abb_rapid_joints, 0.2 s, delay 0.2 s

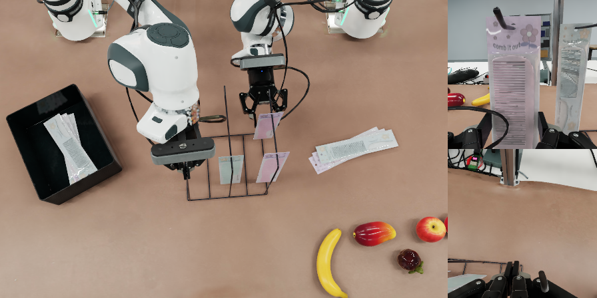R joints 29 31 13 -82 -30 130 45, 648 -69 282, 44 0 -90, 17 -98 8, 6. L joints -15 34 -47 -135 122 87 -149, 471 142 173, 99 9 -15, 8 -100 -3, 61. Camera 864 28 1052, -34 -1 -94, 0 100 -1
T_ROB_R: MoveAbsJ [28.8,31.0,12.8,-82.2,-30.5,130.3,44.6], vmax, fine, tool0;
T_ROB_R: g_MoveTo 5.5;
T_ROB_L: MoveAbsJ [-14.7,33.8,-47.1,-134.9,121.7,87.5,-149.0], vmax, fine, tool0;
T_ROB_L: g_MoveTo 60.6;

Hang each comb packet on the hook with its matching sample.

T_ROB_R: MoveAbsJ [28.6,31.3,13.0,-82.0,-30.1,129.8,44.1], vmax, fine, tool0;
T_ROB_R: g_MoveTo 0.0;
T_ROB_L: MoveAbsJ [-17.9,40.1,-41.4,-130.2,129.5,80.8,-151.1], vmax, fine, tool0;
T_ROB_L: g_MoveTo 50.8;
